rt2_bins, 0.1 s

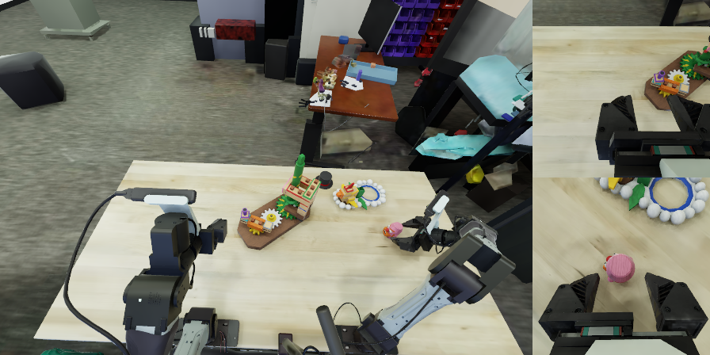R 358 -460 46, 51 47 -72, 69 -72 2, 76. L 234 246 312, 83 -1 -56, -1 -100 0, 57. Camera -58 76 865, 63 1 -78, 4 -100 2

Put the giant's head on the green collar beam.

0 128 129 128 128 128 128 45 128 128 128 128 128 128 97
